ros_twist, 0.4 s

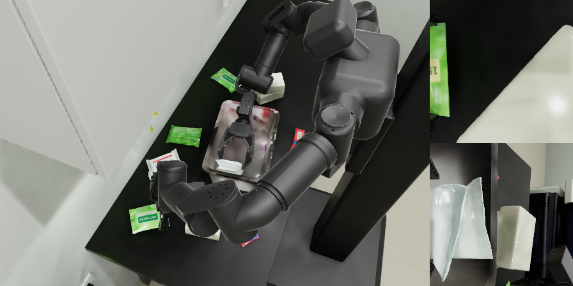R 272 126 87, -12 88 -46, 99 14 0, 80. L 431 380 30, 18 9 -98, -55 83 -3, 89. Camera 59 803 1167, 23 -55 -80, -92 -39 1

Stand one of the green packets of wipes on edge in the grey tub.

right_twist: {linear: {x: 0.002, y: -0.017, z: 0.014}, angular: {x: 0.00, y: 0.00, z: 0.00}}
right_gripper: {position: 0.081}
left_twist: {linear: {x: -0.067, y: -0.167, z: 0.193}, angular: {x: -0.62, y: 0.31, z: 0.28}}
left_gripper: {position: 0.067}
